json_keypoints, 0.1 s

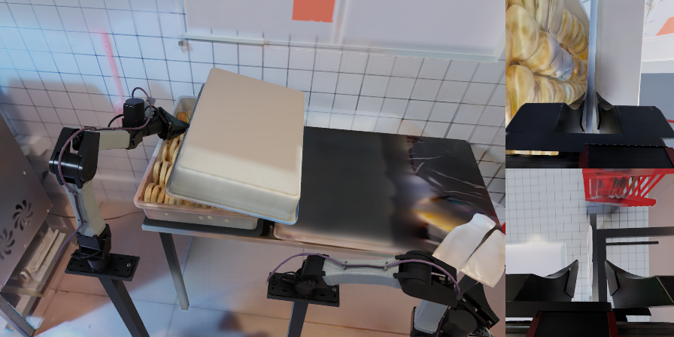R 52 -815 0, 66 -75 -2, 1 3 -100, 56. L 458 140 189, 73 -62 -28, 4 -37 93, 16. Camera -557 -222 1081, 69 8 -72, 13 -99 1
{"right": {"points": [-26.6, -725.0, 1.7, 52.0, -816.6, 37.5, 52.4, -814.4, -38.4]}, "left": {"points": [370.4, 214.6, 222.7, 458.8, 133.2, 205.9, 457.5, 146.6, 172.5]}}

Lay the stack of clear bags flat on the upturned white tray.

{"right": {"points": [-19.1, -731.6, 1.0, 58.3, -824.8, 35.7, 58.7, -821.4, -41.0]}, "left": {"points": [369.4, 217.6, 221.6, 456.9, 138.2, 198.5, 456.5, 145.6, 180.0]}}
